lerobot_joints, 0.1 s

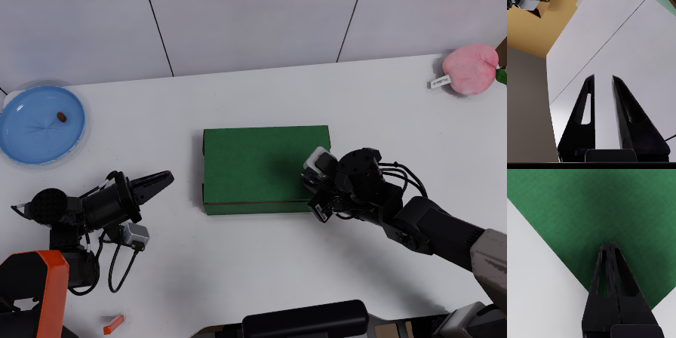R joints 37 95 -55 2 4 -5, 310 -81 108, 52 50 -69, 69 -72 0, 0. L joints 0 103 -24 -80 -70 142, 328 176 172, 37 -93 -2, 71 30 -63, 15. Camera 74 50 870, 34 -4 -94, -11 -99 0
{"right_j1.pos": 36.9, "right_j2.pos": 94.9, "right_j3.pos": -55.4, "right_j4.pos": 2.0, "right_j5.pos": 4.1, "right_j6.pos": -5.3, "right_grip.pos": 0, "left_j1.pos": 0.0, "left_j2.pos": 102.8, "left_j3.pos": -24.3, "left_j4.pos": -80.5, "left_j5.pos": -70.3, "left_j6.pos": 141.9, "left_grip.pos": 16}

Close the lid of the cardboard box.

{"right_j1.pos": 36.8, "right_j2.pos": 94.9, "right_j3.pos": -55.5, "right_j4.pos": 2.5, "right_j5.pos": 4.2, "right_j6.pos": -5.3, "right_grip.pos": 0, "left_j1.pos": 0.0, "left_j2.pos": 102.8, "left_j3.pos": -24.3, "left_j4.pos": -80.5, "left_j5.pos": -70.3, "left_j6.pos": 141.9, "left_grip.pos": 16}
